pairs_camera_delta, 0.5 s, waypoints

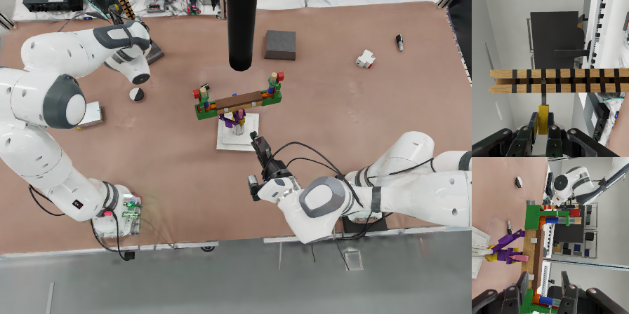R 60 -57 831, -41 -77 49, -16 -48 -87, 44. L -491 -588 1054, -41 -87 26, 0 28 96, 13. Camera 1164, 0 -29 -96

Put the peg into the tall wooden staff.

R: grip=+1 | L: position x=+15 y=-12 z=+3 rotation rx=-0.3 ry=-0.1 rz=-0.4 grip=-12
